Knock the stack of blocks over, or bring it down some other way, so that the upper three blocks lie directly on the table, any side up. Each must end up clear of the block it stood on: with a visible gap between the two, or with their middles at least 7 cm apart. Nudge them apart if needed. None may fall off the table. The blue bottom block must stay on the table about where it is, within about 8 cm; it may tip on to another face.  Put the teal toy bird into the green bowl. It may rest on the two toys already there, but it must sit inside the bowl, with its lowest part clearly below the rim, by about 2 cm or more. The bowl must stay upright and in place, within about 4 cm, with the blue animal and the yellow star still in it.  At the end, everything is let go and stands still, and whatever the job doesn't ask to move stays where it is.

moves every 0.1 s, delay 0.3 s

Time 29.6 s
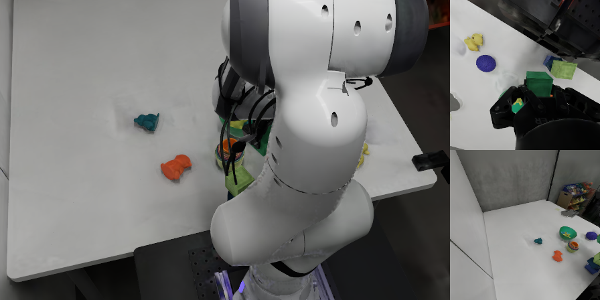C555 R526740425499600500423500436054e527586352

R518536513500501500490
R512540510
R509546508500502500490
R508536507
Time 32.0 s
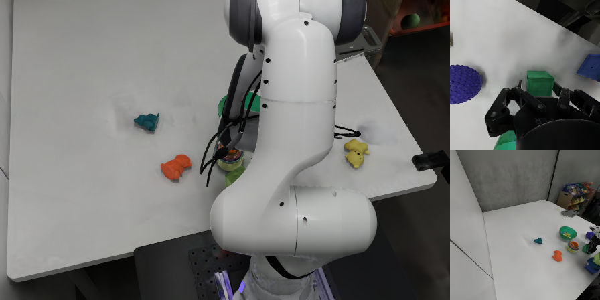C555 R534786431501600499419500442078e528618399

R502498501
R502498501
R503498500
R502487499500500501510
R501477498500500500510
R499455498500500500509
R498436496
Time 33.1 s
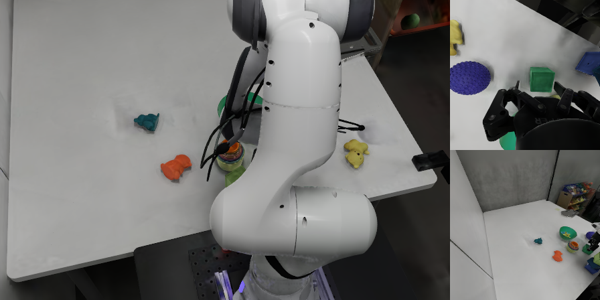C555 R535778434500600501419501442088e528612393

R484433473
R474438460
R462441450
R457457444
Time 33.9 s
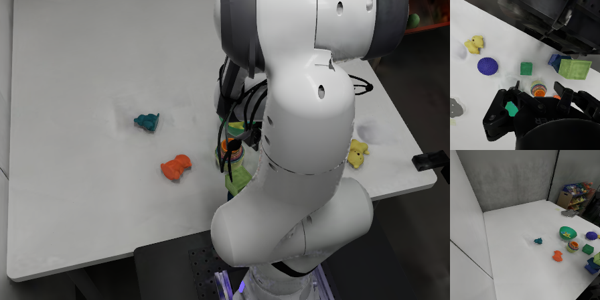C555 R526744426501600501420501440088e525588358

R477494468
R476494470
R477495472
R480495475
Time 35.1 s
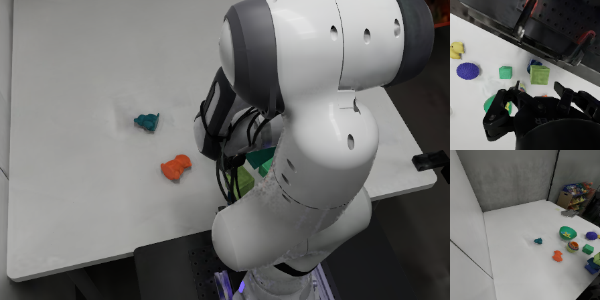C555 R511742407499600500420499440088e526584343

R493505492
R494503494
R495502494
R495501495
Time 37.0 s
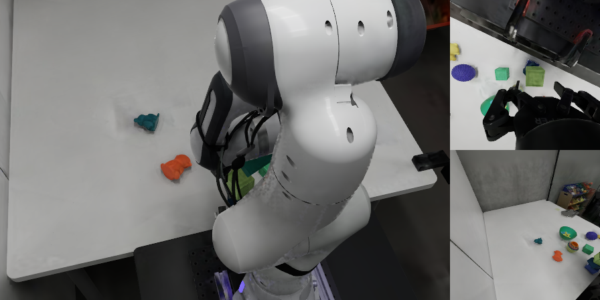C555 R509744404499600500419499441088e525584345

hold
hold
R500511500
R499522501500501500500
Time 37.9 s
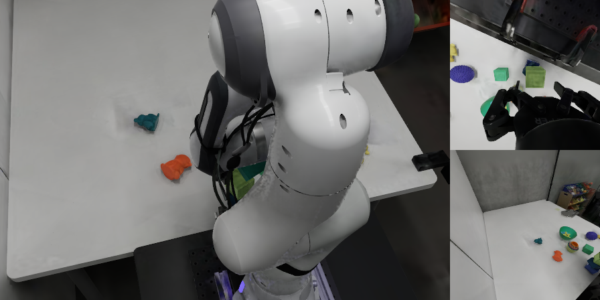C555 R508748404498600501418500443088e523586350

R504518507498499499460
R503511507499499500460
R502506506500498500460
R502504505500498500460
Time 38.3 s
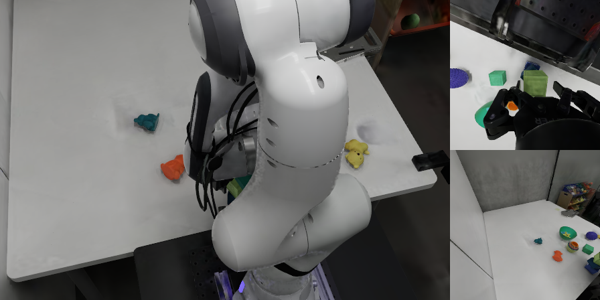C555 R508756402500600501418500443080e517590362

R502503504499498500460
R502503504499498500460
R502503504499498500460
R502503504
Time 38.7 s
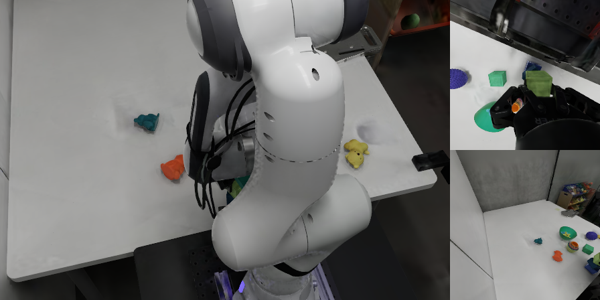C555 R508758403500600501417500444055e516591365

R502503504
R501503503
R500503502
R498492501
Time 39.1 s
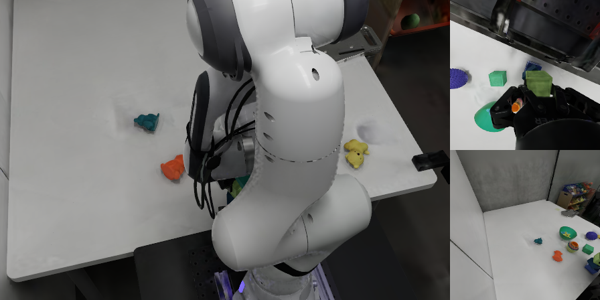C555 R508758403500600501418500443055e516591365

R497481501
R482478500
R466477499
R453480496
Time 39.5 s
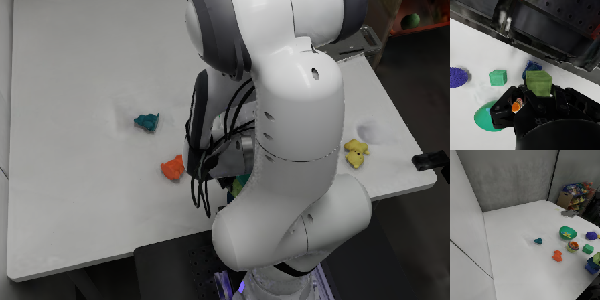C555 R509757404500600500418500443055e516591364

R448486494
R449492494
R449497495
R462499496
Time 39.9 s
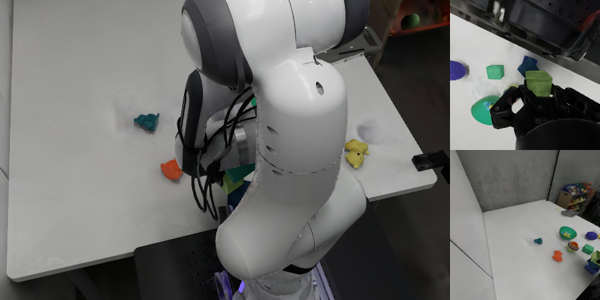C555 R500753405500600500419500441055e514589358

R465510496
R467521497
R464530497499503499490
R471527498499503499490
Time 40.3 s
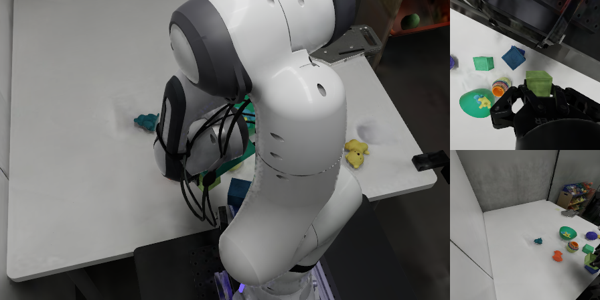C555 R487752405499600501420500440055e511589357

R478535499
R484541500
R486547501
R490540500
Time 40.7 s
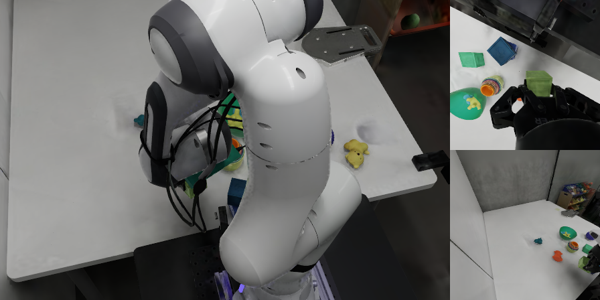C555 R479756404499600500420499441055e504592361

R493543501
R495545502500503501490
R496537502501503501490
R497533501500503501490
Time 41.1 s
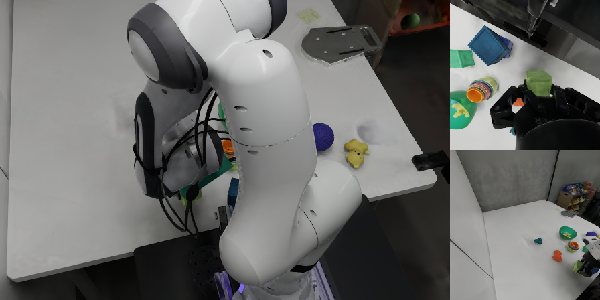C555 R475767403500600500420500440055e496600371

R497528501
R496524501
R496521501
R496515501501502501524
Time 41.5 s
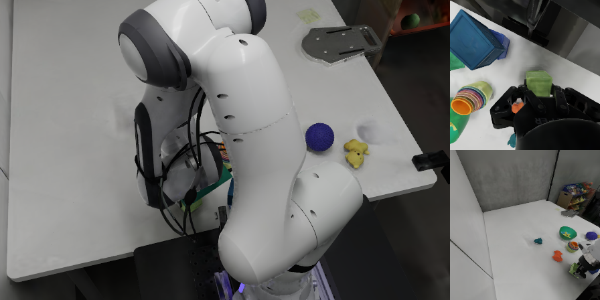C555 R475778404501600500419500441055e490610380

R496509500501502501524
R496504500501502501524
R496502500500502501516
R496500499500502501506
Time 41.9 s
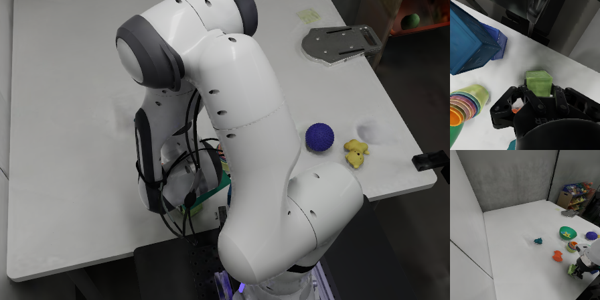C555 R475785404501600499419500441058e487616384

R497500499
R497499498
R498499498
R498499498
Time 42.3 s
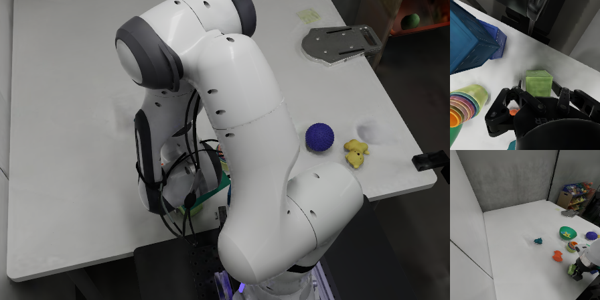C555 R474785404500600500419500441078e487617385

R498499498
R498499498
R498499498
R498489498500502501510
R499479499500501501510
R501463499500497500508
R503448498500494500500
R511439495499487499500
R518435494499480499500
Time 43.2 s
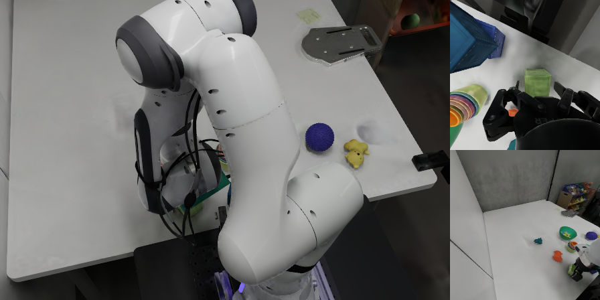C555 R473784405500600500418500442088e488615384

R531440492499475499500
R540446491500473499500
R550458491500473499500
R555468491499473499500
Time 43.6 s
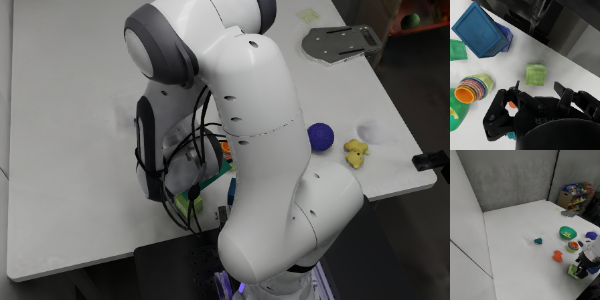C555 R474772406499600500425499434088e494605376

R543478491499480499500
R543484492499480499500
R541489492499478499500
R534491493499481499500
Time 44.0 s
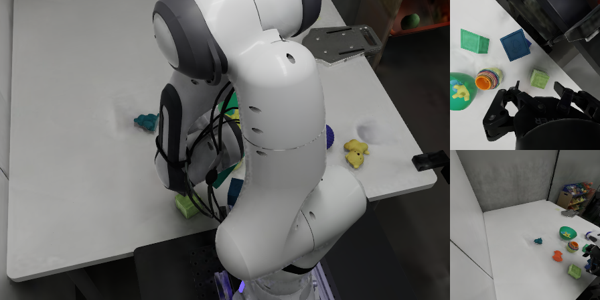C555 R484762406499600501441500419088e505596369

R534492495500483499500
R531493496500484499500
R529493496501484500500
R525493496501486500500
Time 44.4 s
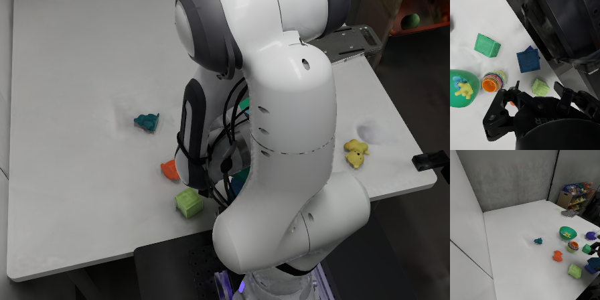C555 R496760404499600499457499410088e513593368

R520493496501489500500
R516493497501490500500
R513493497501491501500e514495492
R513493497501491501500e515495493
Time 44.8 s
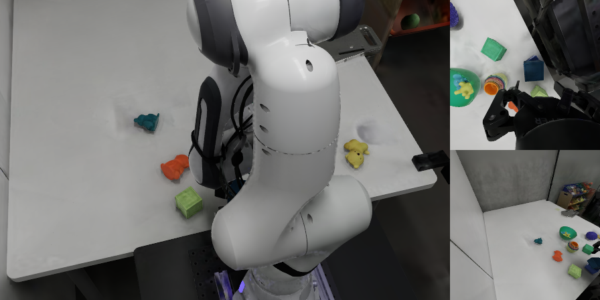C555 R504760404500600499468499405088e516593369

R514493498501492501500
R513493498502493500500
R511493497502493500500
R507493497502494500500
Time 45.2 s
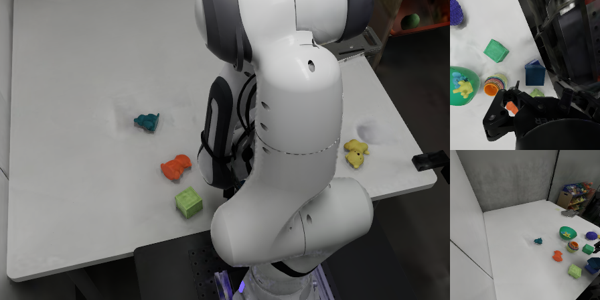C555 R507760404500600498475498403088e519593369

R504493496501495500500
R501493497501496500500
R501493497501496500500
R501493497501496500500
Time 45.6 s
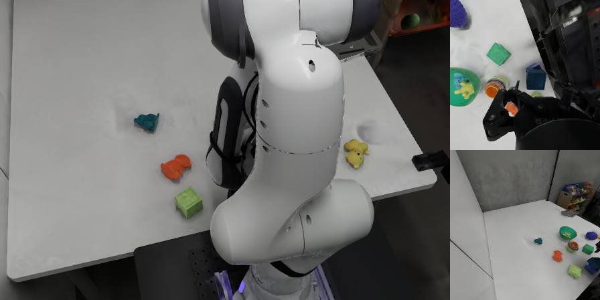C555 R511760404500600499478499402088e521592369

R501493497501496500500
R501493497501496500500
R501493497501496500500
R501494497
R501495497
R501497498
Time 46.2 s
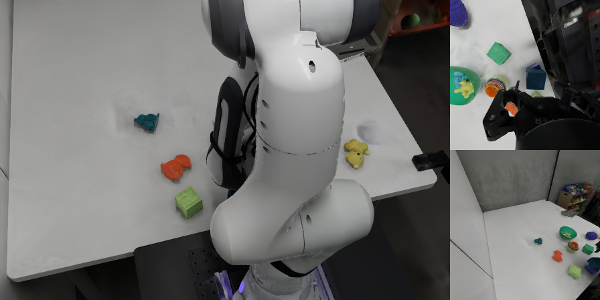C555 R510759404500600499480499402088e521592369

hold
hold
hold
hold
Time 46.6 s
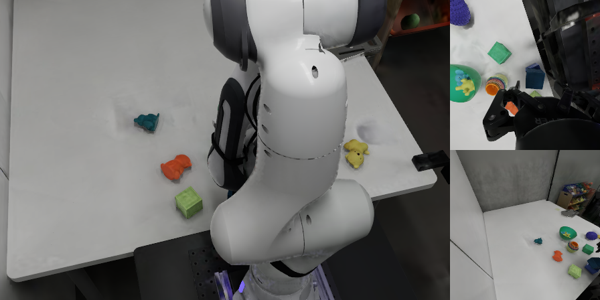C555 R511758403500600500481500402088e521591367

R497512502500503500500
R493522504500505500500
R492532504500507500500
R492541505499509500500
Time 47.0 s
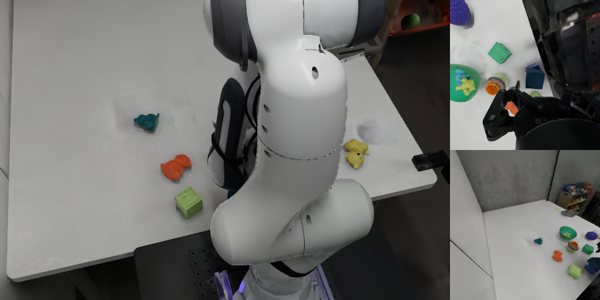C555 R511758403500600500482500402088e521591367

R494543506499508500500
R497542507499507499500
R499533506499506499460
R499524506499505499460
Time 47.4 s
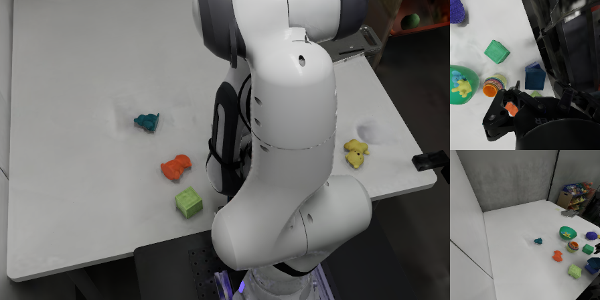C555 R509761403499600501479501402088e518594372

R498516506500504500460
R498510506500504500460
R498508505501504500460
R498508504500504500460
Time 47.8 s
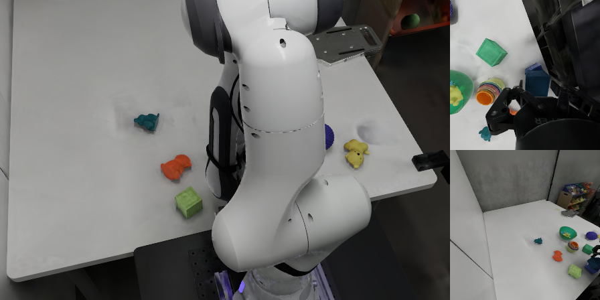C555 R509770403500600499477499403069e513601381

R498508504500504500460
R498508504500504500460
R498508504500504500490
R498508504500504500490
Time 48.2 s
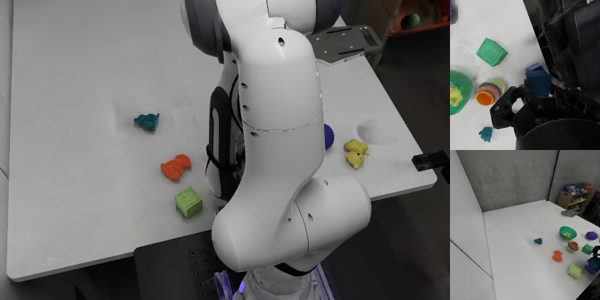C555 R509770403500600499477499403055e513602382

R498508504500504500490
R498508504500503500490
R498496504
R497484504
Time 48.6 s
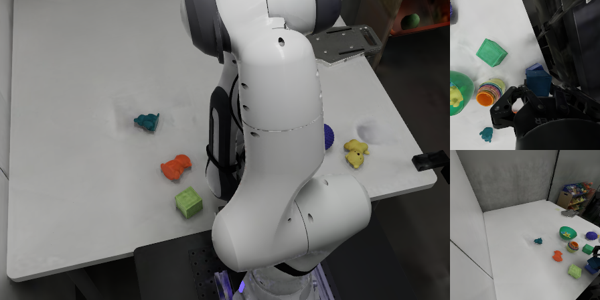C555 R509770404500600499476499403055e513602382

R485467503
R473451502
R461454500
R457463498
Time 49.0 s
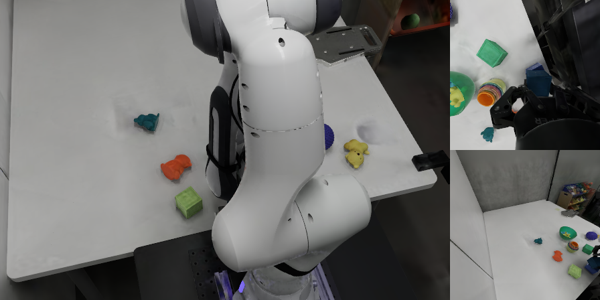C555 R509769404500600499475499403055e513601380

R458476494
R469488492
R467494492
R463497495
